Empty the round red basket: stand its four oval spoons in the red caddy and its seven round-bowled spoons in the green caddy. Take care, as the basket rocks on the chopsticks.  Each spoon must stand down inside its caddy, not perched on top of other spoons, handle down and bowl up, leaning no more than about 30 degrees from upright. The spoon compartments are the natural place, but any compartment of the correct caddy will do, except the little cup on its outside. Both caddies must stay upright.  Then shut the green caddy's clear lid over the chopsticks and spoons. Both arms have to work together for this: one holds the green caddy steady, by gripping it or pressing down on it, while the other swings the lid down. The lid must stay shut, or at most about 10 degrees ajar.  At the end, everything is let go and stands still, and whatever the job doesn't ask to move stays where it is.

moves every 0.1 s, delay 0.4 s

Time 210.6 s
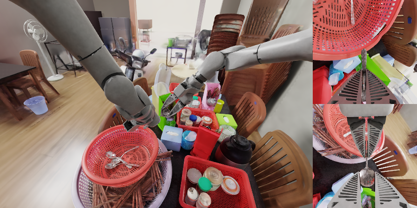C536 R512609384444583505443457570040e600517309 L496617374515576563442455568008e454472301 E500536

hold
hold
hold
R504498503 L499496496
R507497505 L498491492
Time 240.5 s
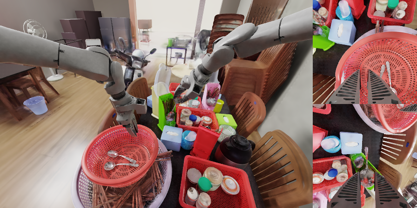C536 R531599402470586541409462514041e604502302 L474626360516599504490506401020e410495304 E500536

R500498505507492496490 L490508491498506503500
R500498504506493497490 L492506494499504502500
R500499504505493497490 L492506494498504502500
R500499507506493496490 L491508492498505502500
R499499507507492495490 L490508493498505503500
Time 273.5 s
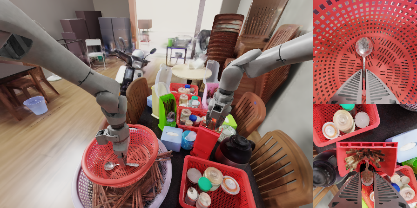C536 R579630379505599510419498559035e607508302 L458654334500599488500512599007e433495314 E500536

R497506498499500500514 L500495500
R497501499500500501512 L500491500
R497500500500500501511 L500488499
R498499501 L499487498
R498493502 L499485498
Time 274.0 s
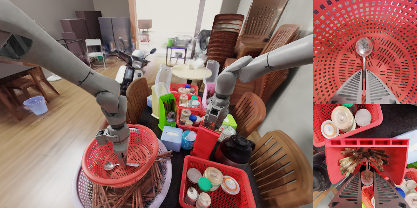C536 R579637379507600507419502559035e604512305 L458654334500599488500512599007e433495314 E500536

R499487502501500502500 L498484498
R500483503502500502500 L498484498
R500484502502500502500 L499484498
R501484501 L499484498
R502484501502500501500 L499484498
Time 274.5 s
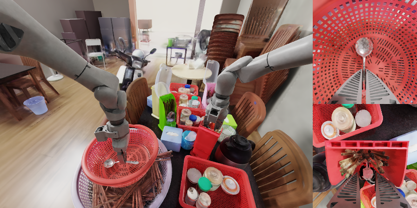C536 R578636379506600507419501558044e604512305 L459648335500599489501511599007e432490312 E500536

R502484501502500501500 L499484498e503485492
R503484502502500502500 L499483498e503485492
R503489502 L501488499
R502489501503500500500 L501488499
R501487501504500498500 L501486497
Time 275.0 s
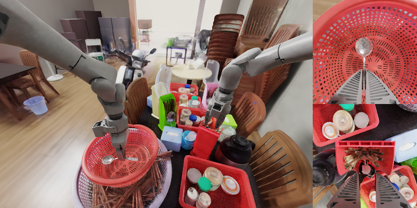C536 R578627380503599510419497558044e607507301 L458640334500599488500512599007e431485309 E500536

R500483503505501498500 L501484498
R501483502506501498500 L500484498
R502483502506500498500 L500484498
R501482503506500499500 L500484498
R501483503505501499500 L500483499
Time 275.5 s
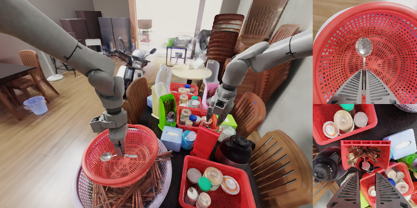C536 R579622380504599515419495558044e609503298 L458634335500599489501511599007e432480306 E500536

R501483503505501499500 L500483499
R501488502504500499500 L500488499
R501494501 L500494498
R501498501 L500498497
L500499497
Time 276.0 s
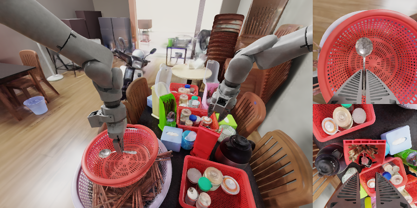C536 R579614380507597523419492558044e612498293 L458627335500599488501512599007e431476302 E500536

L500499498
L500499498
hold
hold
hold
R495498500499501502521 L502498501499492498494
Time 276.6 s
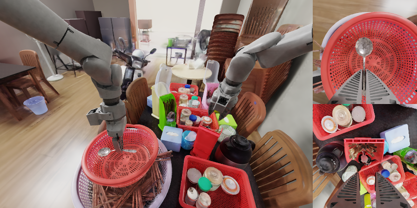C536 R579612381508596525419491558044e612496292 L458625334500599488500512599007e431474301 E500536

R490496500499502503521 L503497502498484497494
R486494500498502505511 L502497508499480497494
R487495499498502505500 L502497508499480496494
R488495499498501505500 L502497509498480496494
R487495498498501505500 L502498509498480497494
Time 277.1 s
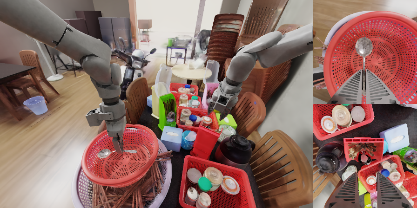C536 R579612381507596525420490559058e613496291 L459624333502599486493514599007e430474301 E500536

R486495498498502505500 L502499510498480497494
R486496498498502505500 L503498509498481497494
R487496498497502505500 L503498510499481497494
R487496498497502505500 L504498510499480497494
R487496499498501505500 L504498511498480496494
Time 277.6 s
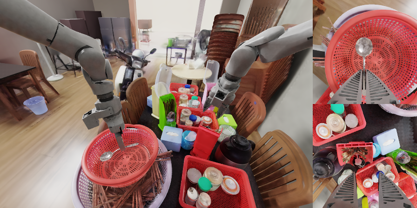C536 R573608382499597524422484561064e613497292 L462622335514598485460519590007e424477301 E500536

R486497498498501505500 L502499511498480497494
R486497498498502505500 L502500511498480497494
R486496498498502505500 L502499511498481497494
R487496499498502505500 L503499512498481497494
R486497499498501505500 L504499512498480497494
